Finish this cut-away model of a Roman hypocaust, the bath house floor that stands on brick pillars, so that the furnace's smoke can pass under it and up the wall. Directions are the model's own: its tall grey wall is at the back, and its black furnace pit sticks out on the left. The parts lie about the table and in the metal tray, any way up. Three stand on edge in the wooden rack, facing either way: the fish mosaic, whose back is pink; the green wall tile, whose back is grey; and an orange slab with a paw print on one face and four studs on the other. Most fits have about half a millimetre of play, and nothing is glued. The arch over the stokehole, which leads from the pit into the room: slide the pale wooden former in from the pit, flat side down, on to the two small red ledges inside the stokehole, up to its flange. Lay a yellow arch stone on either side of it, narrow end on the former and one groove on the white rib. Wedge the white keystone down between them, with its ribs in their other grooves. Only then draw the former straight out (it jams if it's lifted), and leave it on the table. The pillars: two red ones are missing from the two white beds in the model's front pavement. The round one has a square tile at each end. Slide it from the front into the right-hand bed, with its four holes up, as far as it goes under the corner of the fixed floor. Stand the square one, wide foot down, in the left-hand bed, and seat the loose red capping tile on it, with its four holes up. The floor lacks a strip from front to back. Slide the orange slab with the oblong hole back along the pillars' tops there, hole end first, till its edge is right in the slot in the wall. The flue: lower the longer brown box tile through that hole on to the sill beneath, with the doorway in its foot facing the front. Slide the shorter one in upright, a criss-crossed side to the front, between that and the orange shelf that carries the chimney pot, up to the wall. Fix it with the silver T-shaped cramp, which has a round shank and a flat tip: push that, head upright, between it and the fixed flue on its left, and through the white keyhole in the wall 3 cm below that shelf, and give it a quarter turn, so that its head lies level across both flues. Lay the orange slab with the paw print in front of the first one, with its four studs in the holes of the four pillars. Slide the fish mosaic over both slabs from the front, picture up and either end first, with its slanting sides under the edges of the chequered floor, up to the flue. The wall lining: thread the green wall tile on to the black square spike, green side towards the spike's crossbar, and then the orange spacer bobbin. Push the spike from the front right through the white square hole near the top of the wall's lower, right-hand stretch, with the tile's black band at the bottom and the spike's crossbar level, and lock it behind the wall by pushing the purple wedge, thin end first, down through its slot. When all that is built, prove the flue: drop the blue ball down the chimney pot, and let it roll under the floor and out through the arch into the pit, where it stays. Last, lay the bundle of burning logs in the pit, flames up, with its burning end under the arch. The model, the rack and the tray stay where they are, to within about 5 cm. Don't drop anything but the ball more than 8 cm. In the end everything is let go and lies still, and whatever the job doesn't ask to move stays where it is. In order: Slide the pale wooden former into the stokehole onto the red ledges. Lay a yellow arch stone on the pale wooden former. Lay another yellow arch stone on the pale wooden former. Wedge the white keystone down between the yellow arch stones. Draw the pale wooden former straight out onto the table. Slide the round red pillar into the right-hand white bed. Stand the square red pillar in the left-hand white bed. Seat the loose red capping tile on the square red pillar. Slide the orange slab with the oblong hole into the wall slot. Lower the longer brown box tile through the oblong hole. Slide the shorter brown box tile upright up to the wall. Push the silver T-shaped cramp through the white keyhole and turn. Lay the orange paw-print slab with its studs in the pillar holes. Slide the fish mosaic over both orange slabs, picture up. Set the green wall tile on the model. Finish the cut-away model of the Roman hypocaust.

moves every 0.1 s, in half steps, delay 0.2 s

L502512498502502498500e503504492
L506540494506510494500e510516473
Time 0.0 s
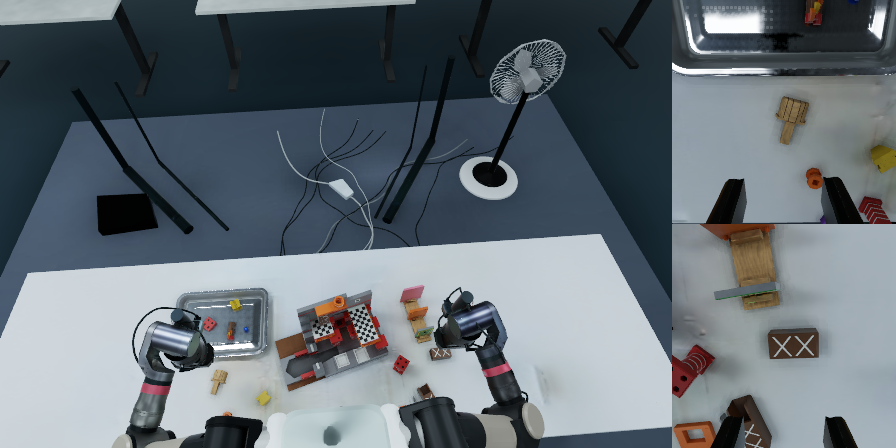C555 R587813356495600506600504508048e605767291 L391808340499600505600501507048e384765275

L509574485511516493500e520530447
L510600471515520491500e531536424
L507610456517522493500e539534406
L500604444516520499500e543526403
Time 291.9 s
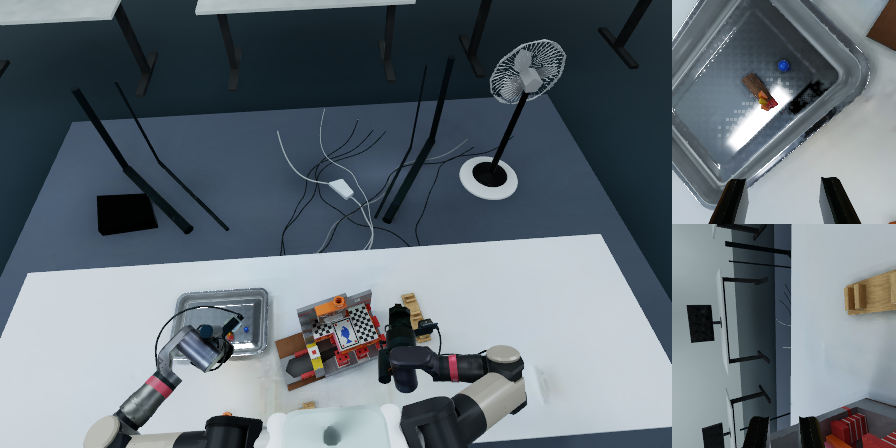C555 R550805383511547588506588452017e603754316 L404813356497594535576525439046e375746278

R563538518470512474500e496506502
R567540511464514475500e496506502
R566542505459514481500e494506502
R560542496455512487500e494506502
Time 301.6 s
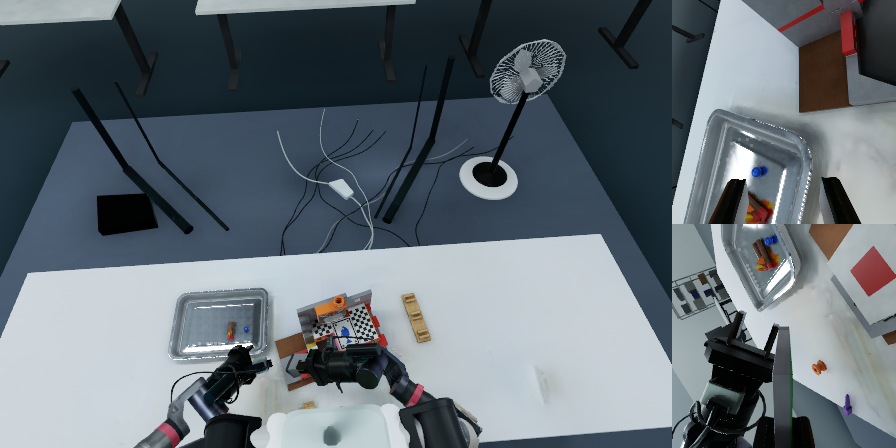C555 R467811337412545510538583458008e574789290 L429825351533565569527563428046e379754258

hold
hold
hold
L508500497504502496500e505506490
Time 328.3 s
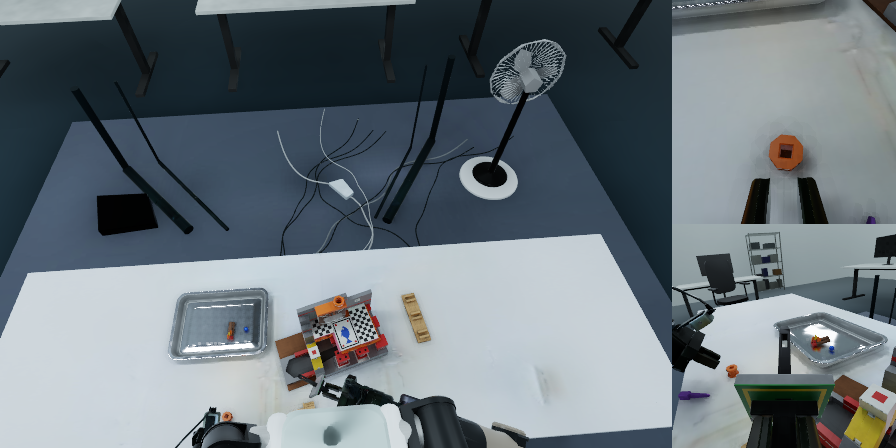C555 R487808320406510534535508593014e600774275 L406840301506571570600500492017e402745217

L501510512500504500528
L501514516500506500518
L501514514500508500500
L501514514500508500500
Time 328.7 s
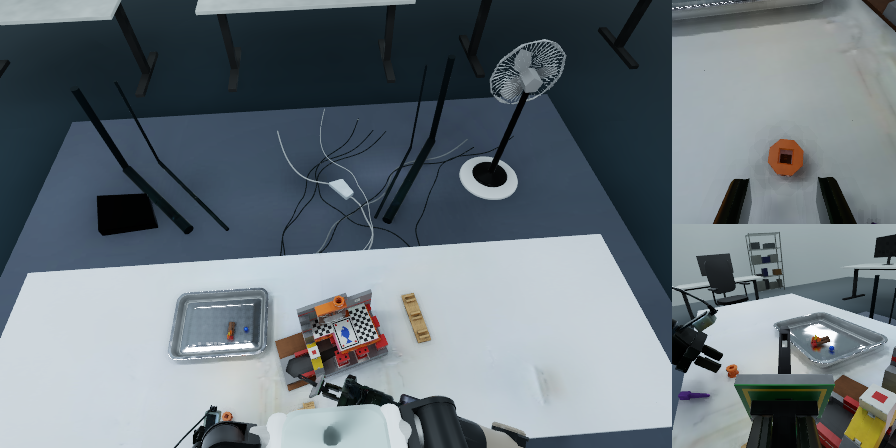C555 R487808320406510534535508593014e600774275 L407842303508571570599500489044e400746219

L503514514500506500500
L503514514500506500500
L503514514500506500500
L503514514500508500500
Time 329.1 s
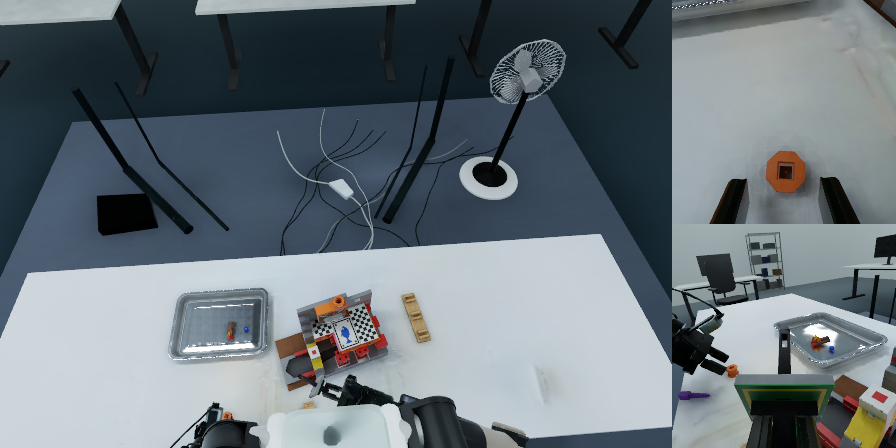C555 R487808320406510534535508593014e600774275 L407844305511571570599500485045e396747224

L505514514500508500500
L503516514500508502500
L503514512500506500500
L501508508
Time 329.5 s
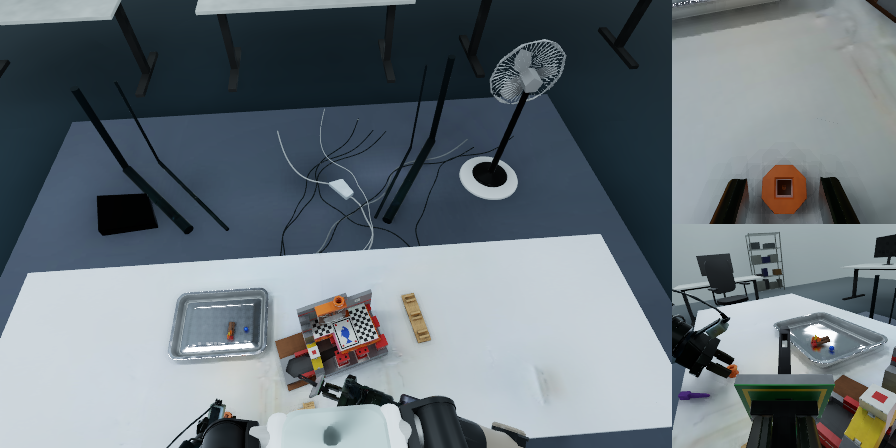C555 R487808320406510534535508593014e600774275 L408847308514571569598500480045e392749228

L500504504500502500460
L500502500500500500460
L500502500500500500469
L500500500500500500473
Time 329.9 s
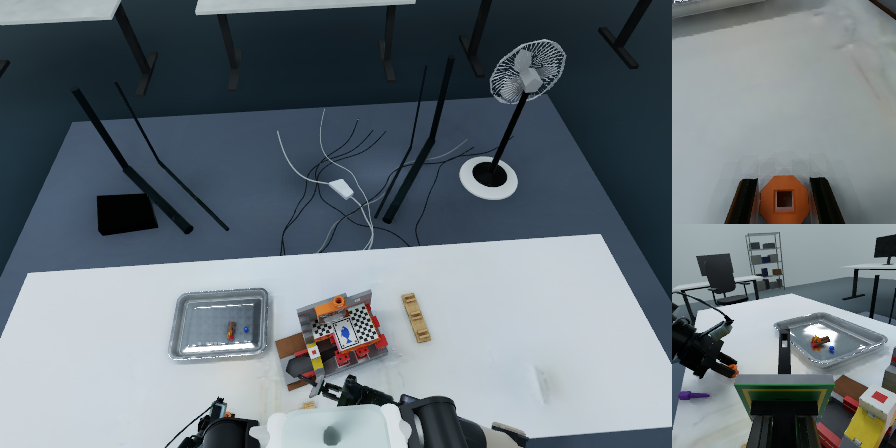C555 R487808320406510534535508593014e600774275 L408848309515571569598500478028e390750231

L500500500500500500473
L500500500500500500473
L500492500
L500484500
L500480500
L500480500
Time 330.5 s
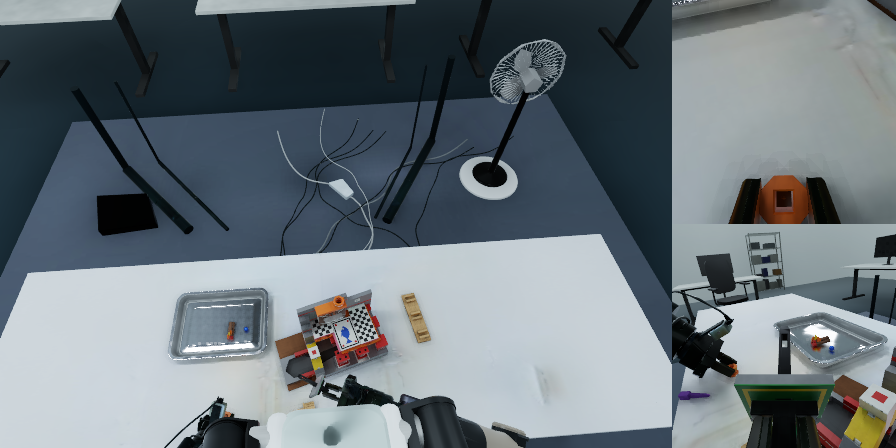C555 R487808320406510534535508593014e600774275 L408847309515571569598500478028e391749230

L500480500
L500480500
L500480500
L500482500
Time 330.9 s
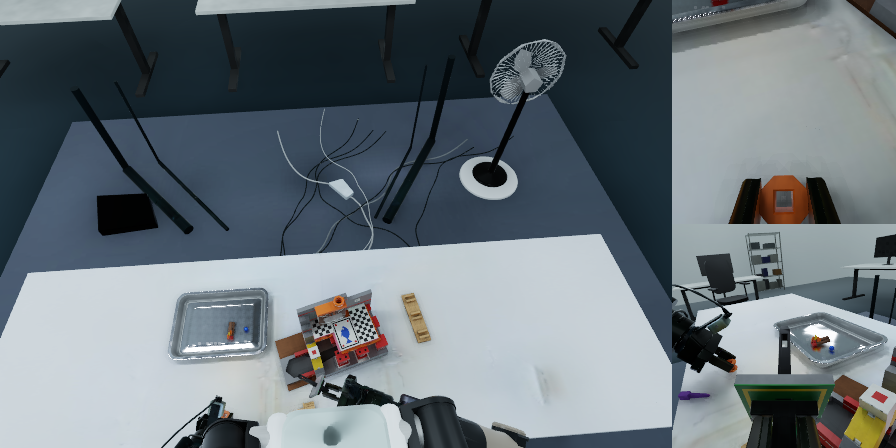C555 R487808320406510534535508593014e600774275 L408843309515571569598500478028e392747227

L500490500
hold
hold
hold
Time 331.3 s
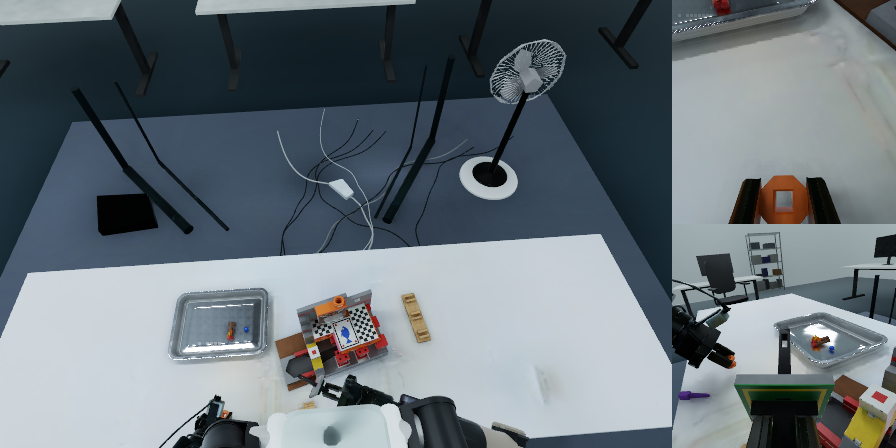C555 R487808320406510534535508593014e600774275 L408841309515571569598500478028e394745224

L500470500
L500440500
L498456500
L498486500
hold
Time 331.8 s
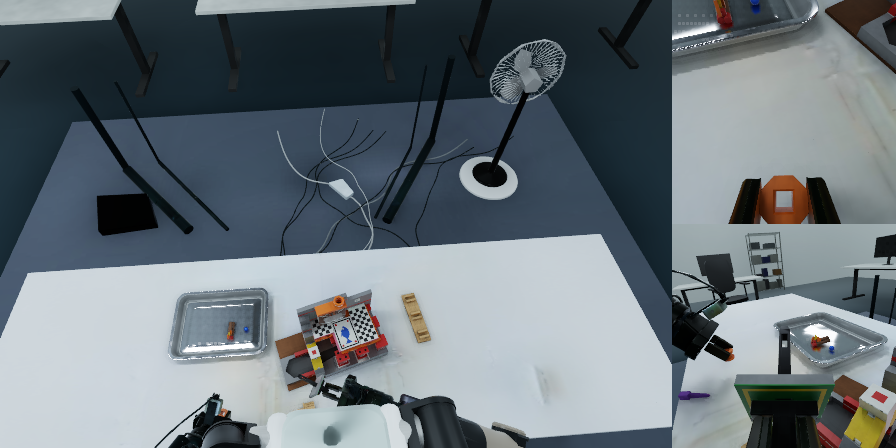C555 R487808320406510534535508593014e600774275 L408833309515571569598500478028e397743221

hold
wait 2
L508496507500498496490e500504502
L530488524501494482490e498512506
L565476549503492462490e495526514
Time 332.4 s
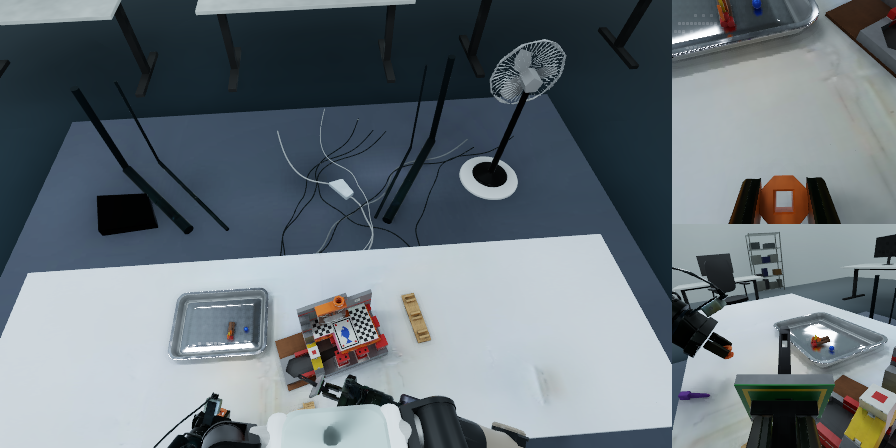C555 R487808320406510534535508593014e600774275 L408833309516571569598499479028e397744221

L596460567502488444490e492536522
L615440574501490434490e492542528
L629424573497494428490e492546533
L636410564493498425490e491546537
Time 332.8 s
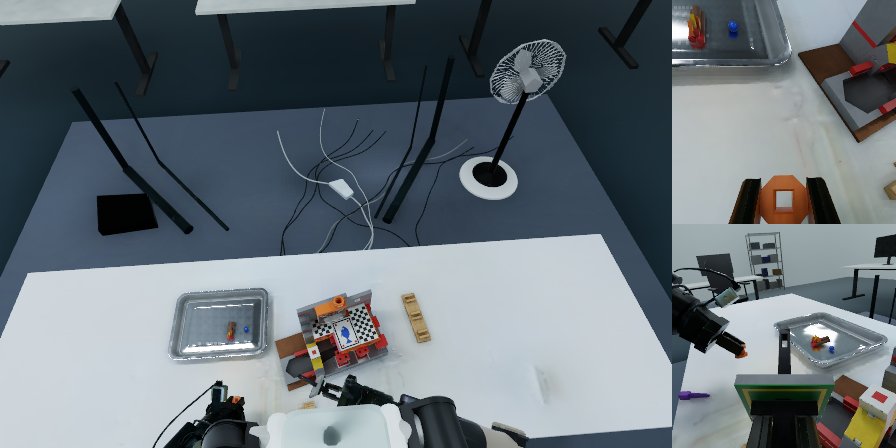C555 R487808320406510534535508593014e600774275 L426825321534561571592463487028e396750224

L633402549491504429490e491544539
L622402533489510435490e493540540
L603410519488512445490e493534536
L578428509491512459490e496526528
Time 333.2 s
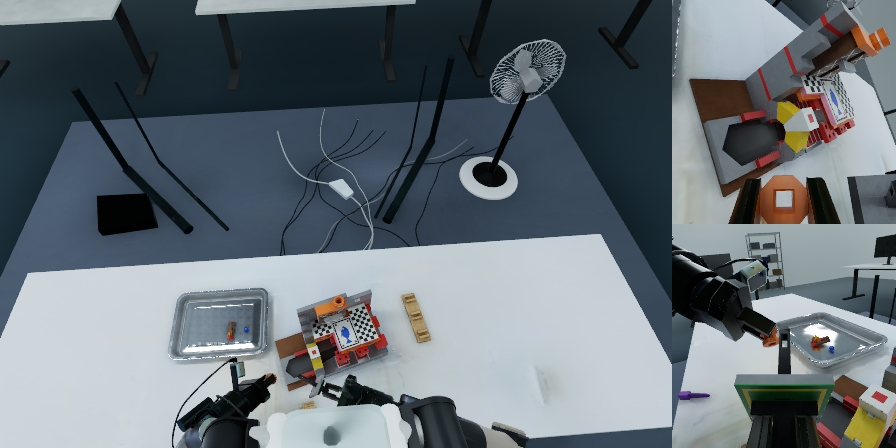C555 R487808320406510534535508593014e600774275 L452806331562541566561421492028e395758231

L546456503494508477490e499516518
L518482501497502492490e500506506
L506496498
hold
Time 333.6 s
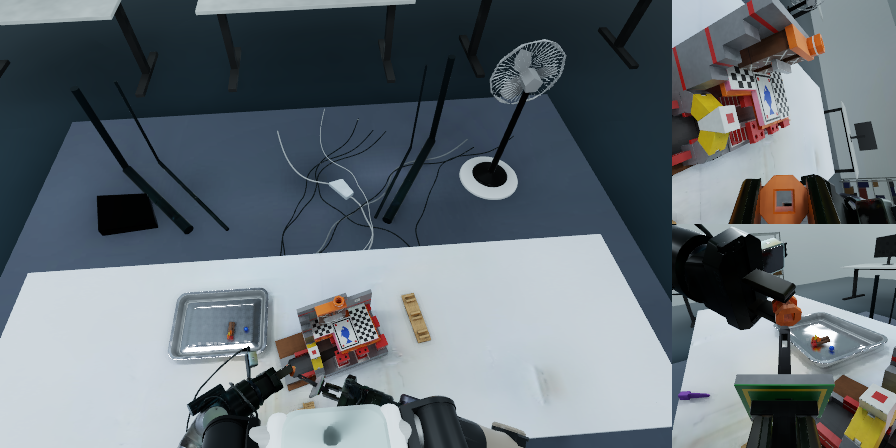C555 R487808320406510534535508593014e600774275 L463796332573532561545411493028e394762235

hold
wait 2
L504502498494512498490
L506506496486524497490
L504506498484528499490
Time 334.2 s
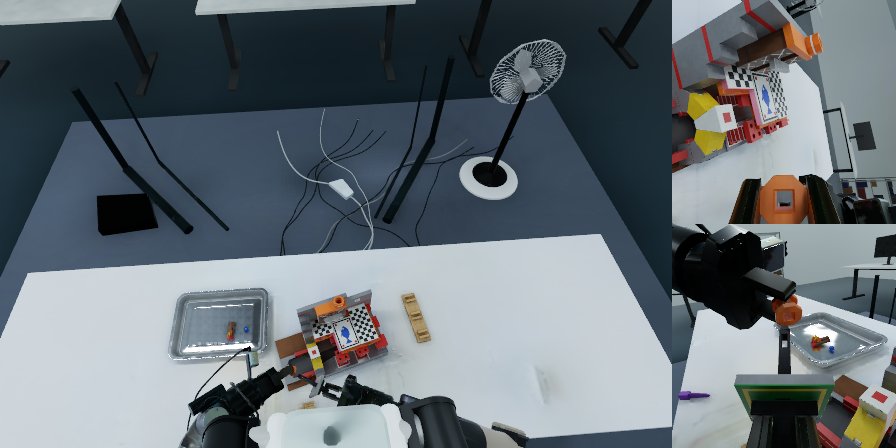C555 R487808320406510534535508593014e600774275 L464797331575532558543410494028e393762238

L504506498486530497490
L508506499492518497490
L510506499
L517508493
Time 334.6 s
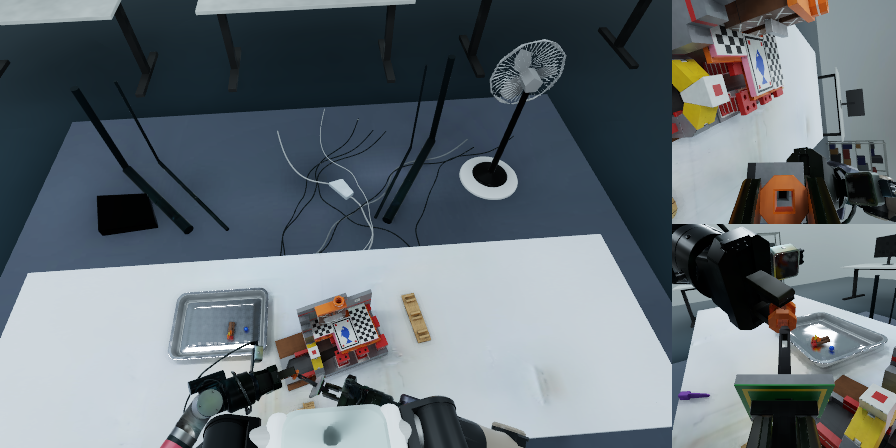C555 R487808320406510534535508593014e600774275 L465798331584535540540409495028e388762246

L517508493
L512504495
L512504495
L517506493
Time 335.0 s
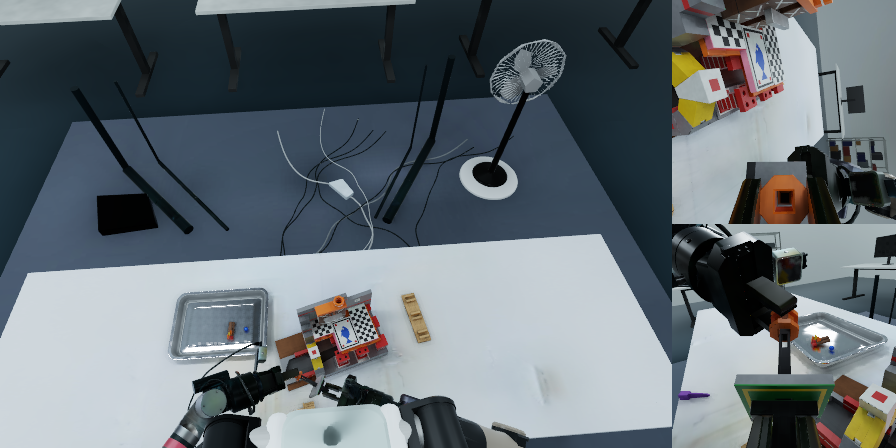C555 R487808320406510534535508593014e600774275 L468799330584535540541409495028e388763247

L519508491
L515506493
L515506493
L515506493
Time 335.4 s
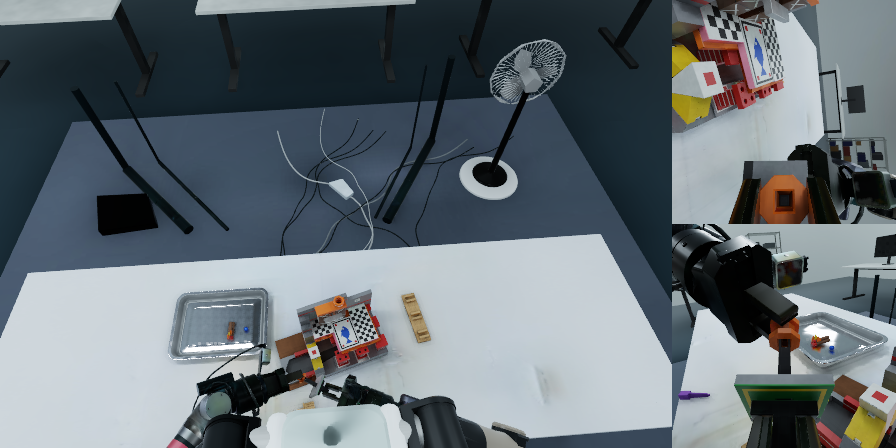C555 R487808320406510534535508593014e600774275 L470801329584535540541409495028e389764247

L515506491
L515506493
L515506493
L513506493
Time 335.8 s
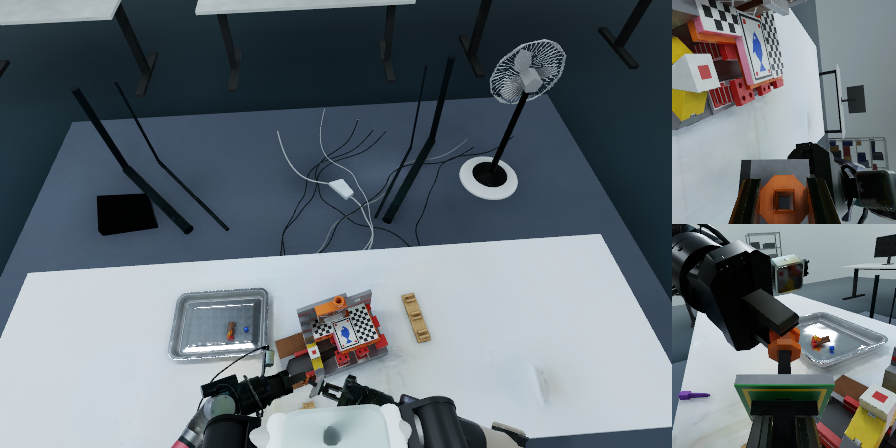C555 R487808320406510534535508593014e600774275 L473802327584535541541409495028e390765246

L511506493
L510504495
L510504495
L508504495
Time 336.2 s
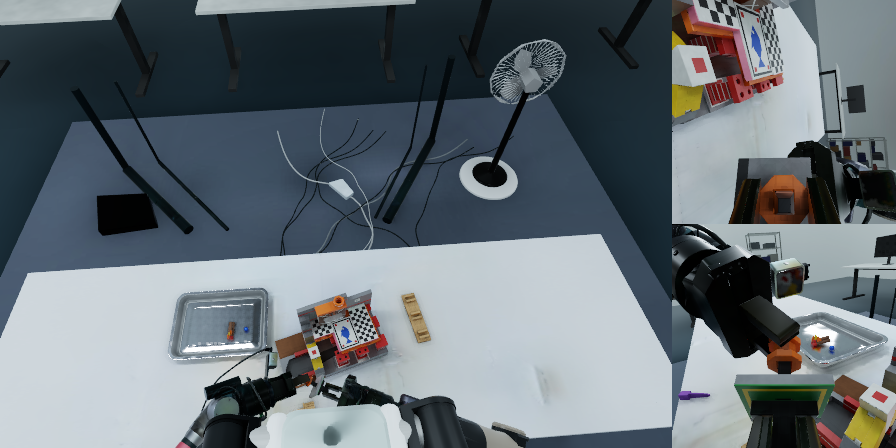C555 R487808320406510534535508593014e600774275 L475803327584535541541409495028e391766246

L506504494
L506504494
L506504494
L506504494
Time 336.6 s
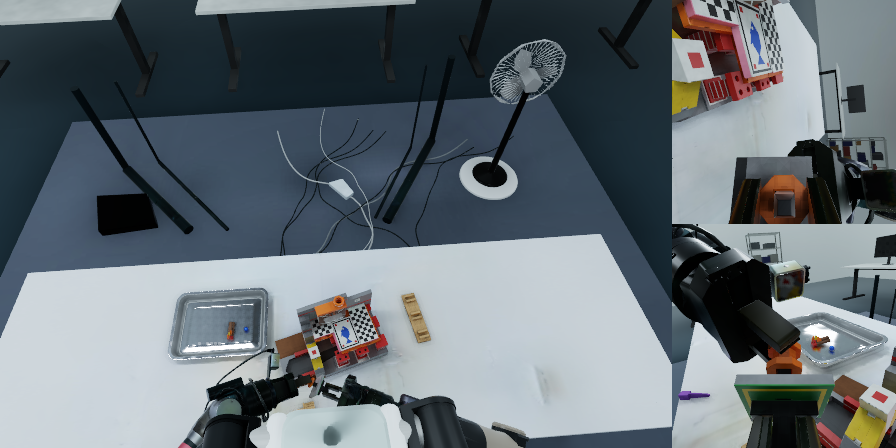C555 R487808320406510534535508593014e600774275 L476803326584535541540409495028e392767246

L506504494
L506504494
L506504494
L506504494
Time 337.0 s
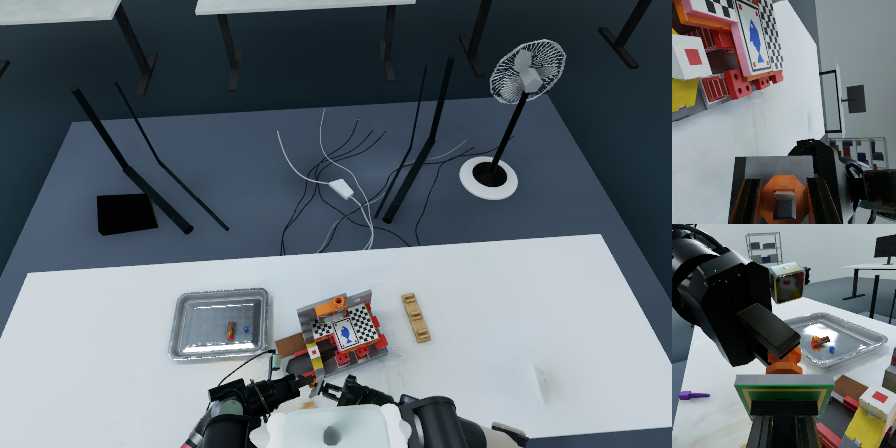C555 R487808320406510534535508593014e600774275 L477804326584535541540409495028e392767246

L504504496
L504504496
L506504494
L506504494
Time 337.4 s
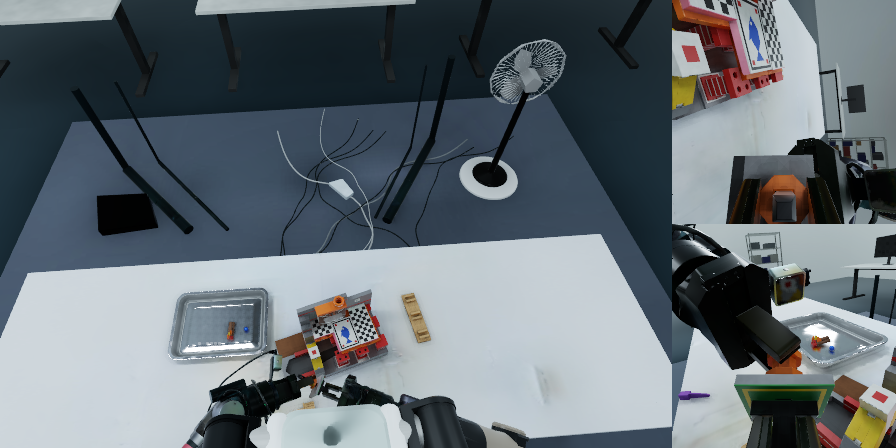C555 R487808320406510534535508593014e600774275 L478804325584535541540409495028e392768246

L506504494
L504504494
L502502496
L502502496
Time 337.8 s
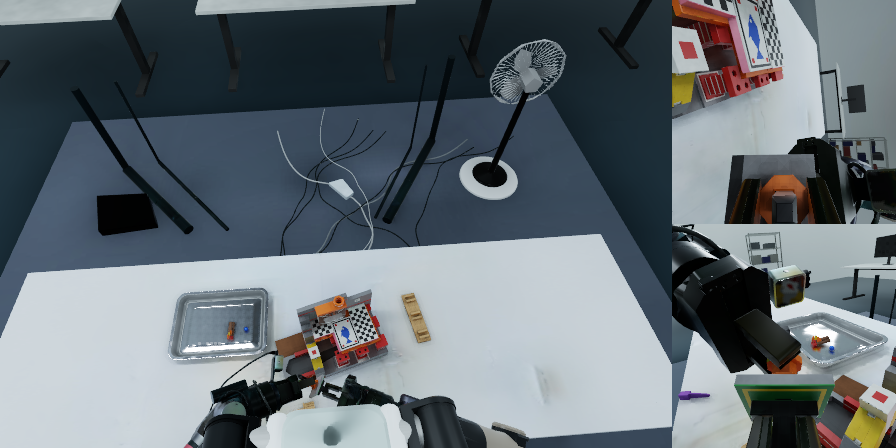C555 R487808320406510534535508593014e600774275 L479805325584535541540409495028e393768245

L502502496
L502502496
L502502496
L502502496
hold
hold
L500500498500500500514
L500500500500500500509
L500500500500500500507
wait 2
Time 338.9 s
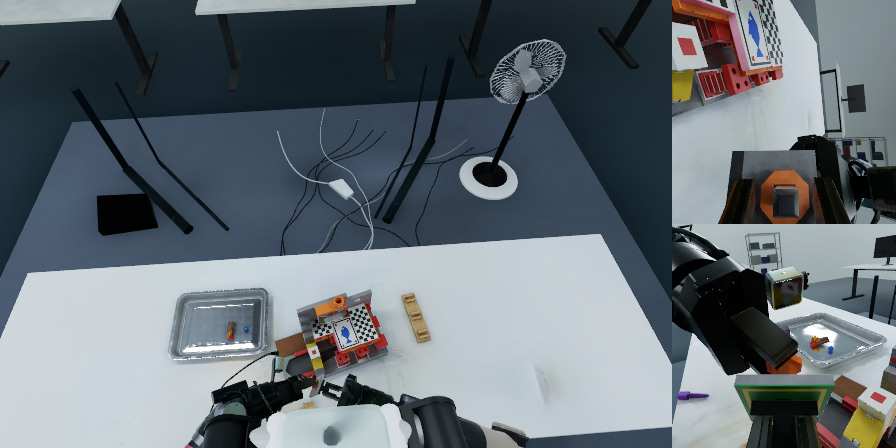C555 R487807320407510534535508593014e600774275 L479805325584535540540409495037e393768245

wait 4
L492498499
L488496495
L486496493
L487494491
L486496493
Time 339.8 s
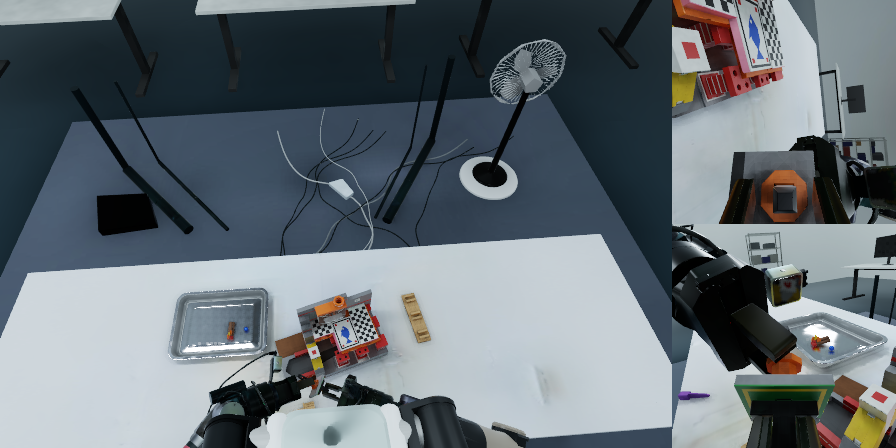C555 R487808320406510534535508593014e600774275 L477804324584535541540409495036e392767244

L488496493
L490496493
L492498493
L492498493
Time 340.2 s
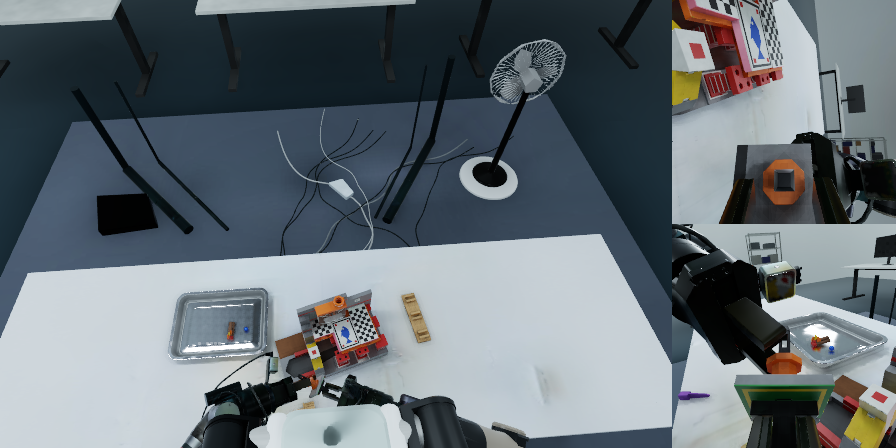C555 R487808320406510534535508593014e600774275 L475803323584535541540409495036e391765243

L492498495
L494498496
L494498496
L494498496
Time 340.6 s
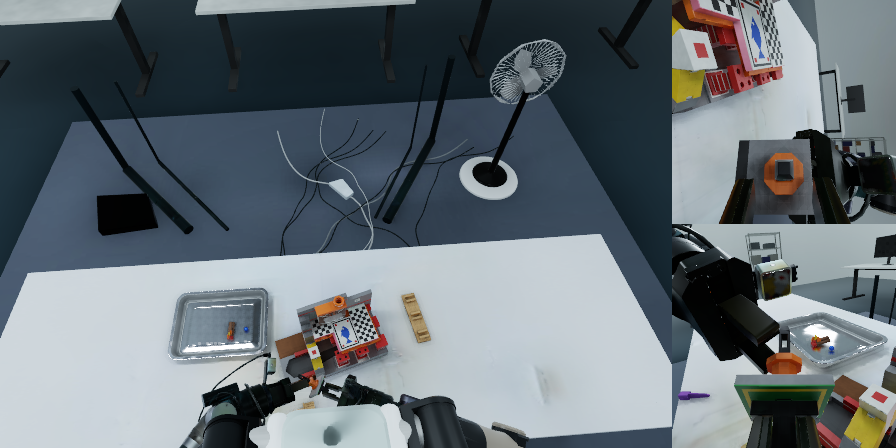C555 R487808320406510534535508593014e600774275 L474803323584535541540409495036e391764242

L496498496
L496498496
L496498496
L494498496
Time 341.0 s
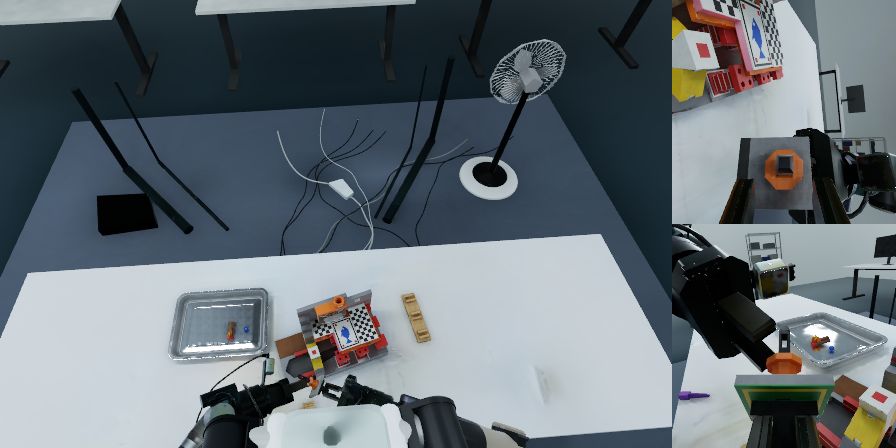C555 R487808320406510534535508593014e600774275 L473802322584535541540409495036e391763241

L496498496
L496498496
L496498496
L494498496
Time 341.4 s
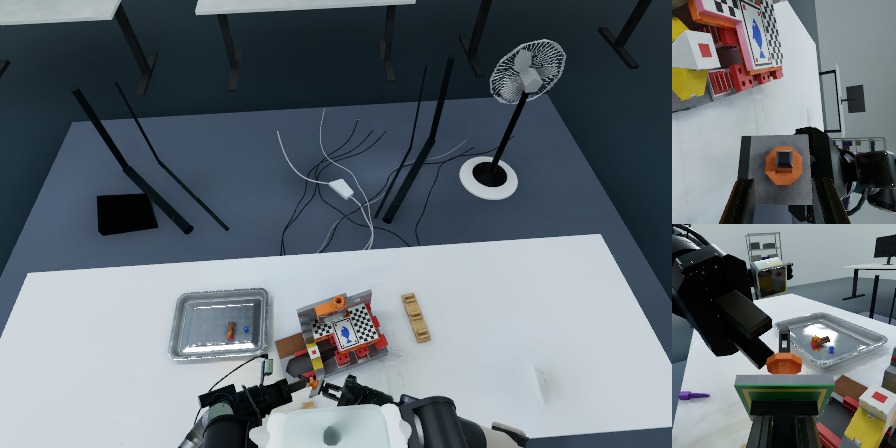C555 R487808320406510534535508593014e600774275 L472802322584535541540409495036e391762240

L496498496
L496500496
hold
hold
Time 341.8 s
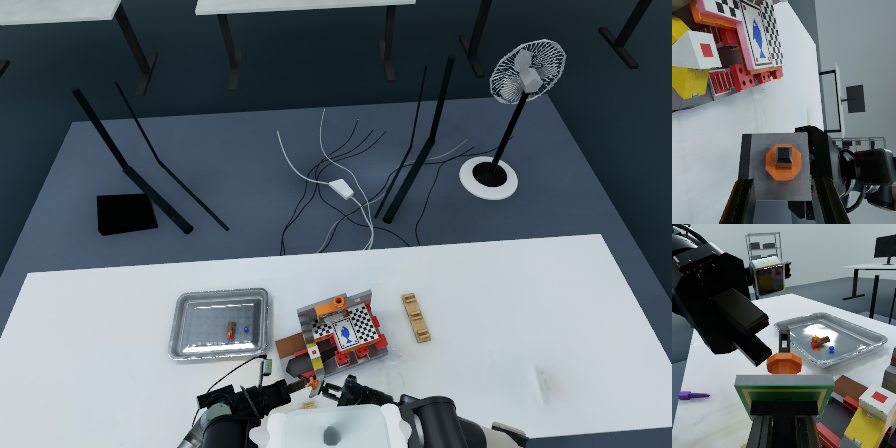C555 R487808320406510534535508593014e600774275 L471801321584535541540409494036e391761240

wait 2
R505500514502504496490e500498500
R521502548507514488490e503498492
R548500592512526479490e503496484
R576498622512538469490e504492476
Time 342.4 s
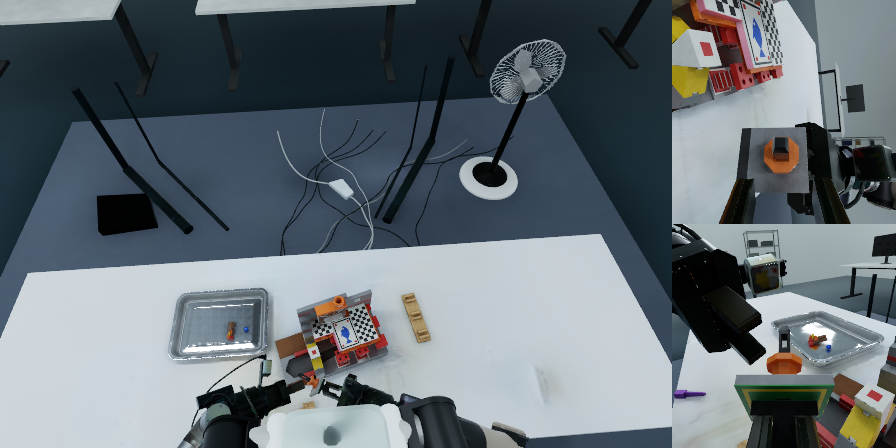C555 R489808324408513538539505592014e600774274 L471801321584535541540409495036e391761240

R603492634514544465490e504490472
R621484627514546465490e504490470
R627480609510544467490e504490472
R611478580508538472490e504490478
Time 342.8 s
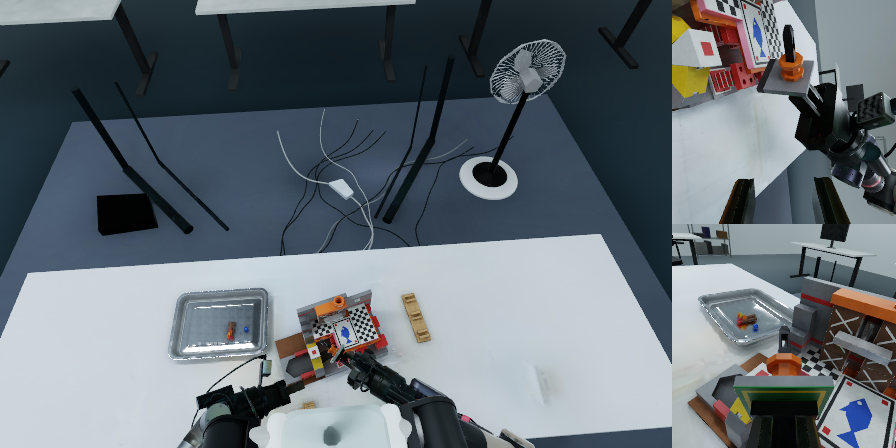C555 R509807350429529564563484576014e601772269 L471801321584535541540409495036e391761240

R573484547505524482490e503494486
R531492518502510494490e500498494
R506496502
hold
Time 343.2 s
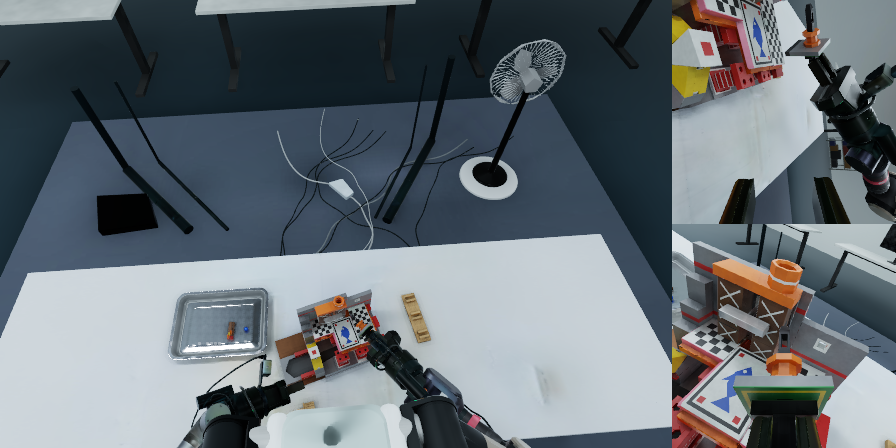C555 R524805361446535577573473563014e601771266 L471801321584535541540409495036e391761240

hold
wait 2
R502502506498506500490e492508499
R502506522492520505490e465532492
R502510534483534511490e431558485
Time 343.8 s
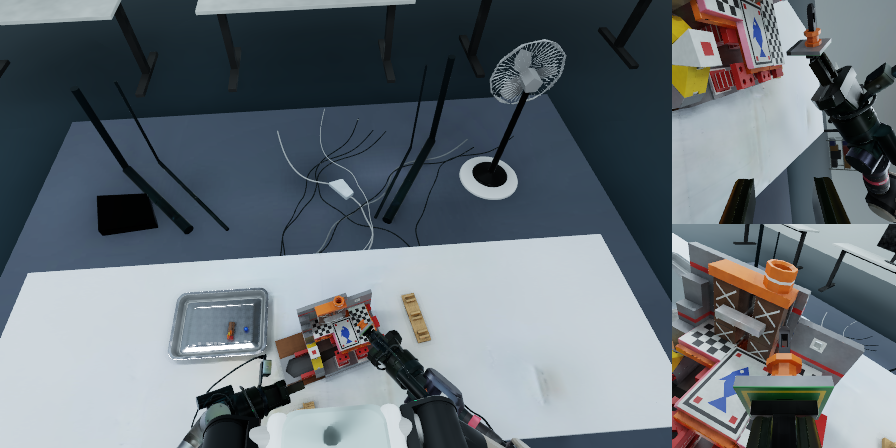C555 R525805361448535578574473562014e598773265 L471801321584535541540409495036e391761240

R497512536477542516490e403568483
R492514528473542520490e393564486
R487514517475534520490e400550491
R487506507483522513490e432530497
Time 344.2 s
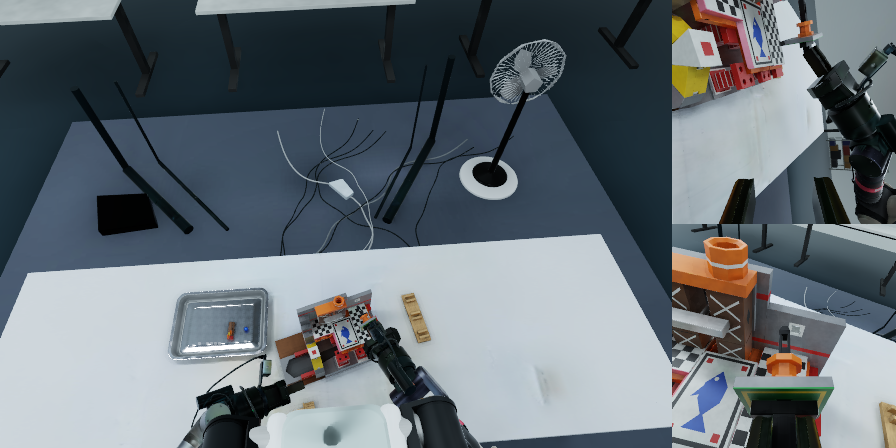C555 R525809367467545583590490542014e585782263 L471801321584535541540409495036e391761240

R494500504492510505490e472512500
R498498502
hold
hold
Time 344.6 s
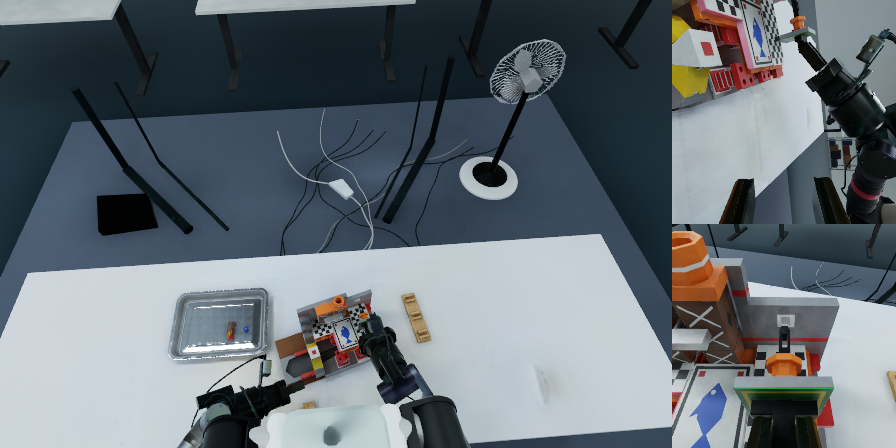C555 R523810368472550582594498533014e574787262 L471801321584535541540409495036e391761240

hold
R497504508
R497508514
R497510516502498502490
R497512516
R499508514
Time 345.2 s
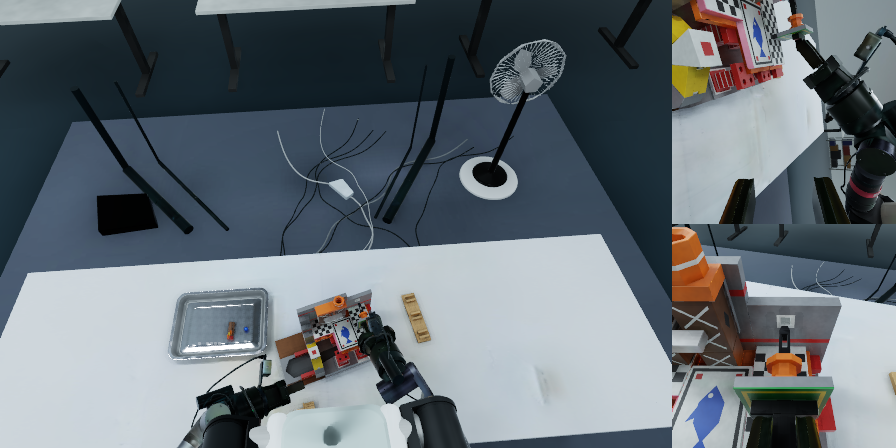C555 R523811370471549582594499534014e574788264 L471801321584535541540409495036e391761240

R497502514
R495500514
R495500512
R495500512e509500521
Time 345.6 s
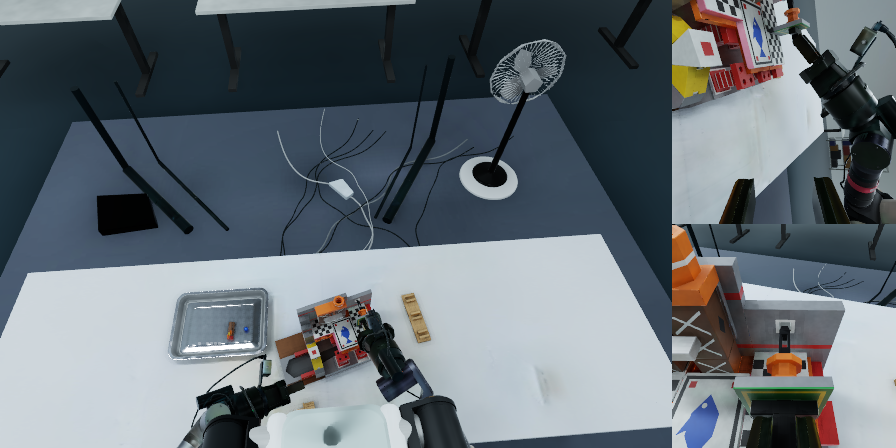C555 R522812373471549582594499534014e575788266 L471801321584535541540409495036e391761240

R495500512e511500521
R495500514
R495500514
R495500514
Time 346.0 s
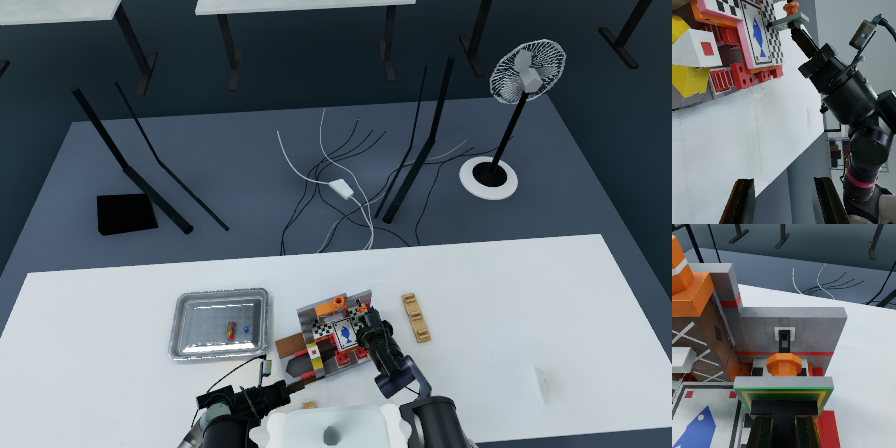C555 R521812375471549582594499534014e575789270 L471801321584535541540409495036e391761240

R495500514
R495500512
R495500510
R495500510
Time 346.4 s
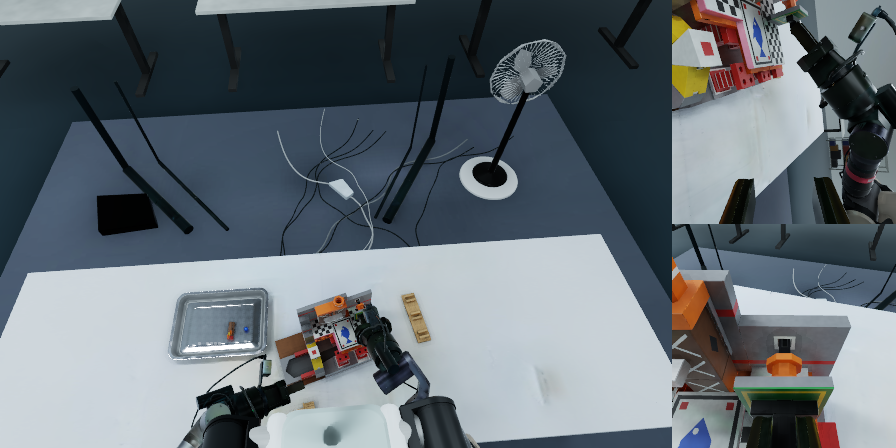C555 R521812378471549582594499534014e574789272 L471801321584535541540409495036e391761240

R495500508
R498500506
R498500506e507498513
R495500508e507498515
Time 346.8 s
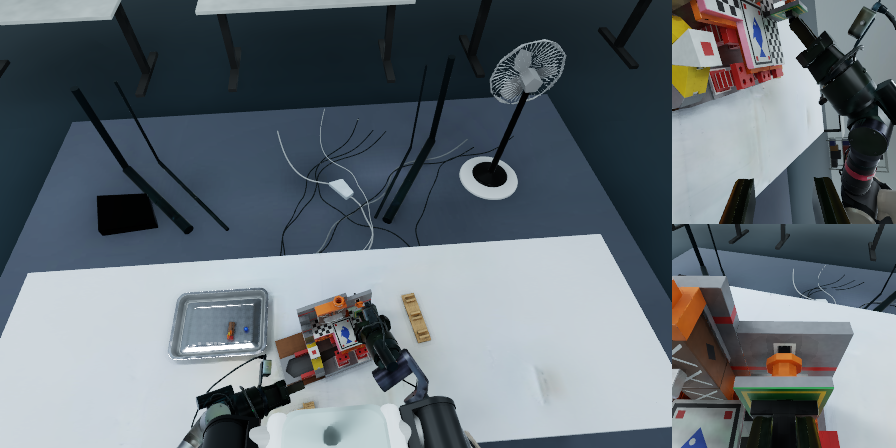C555 R520812379471549582594499534014e574790274 L471801321584535541540409495036e391761240

R498500506
R498500506
R498500506
R498500506
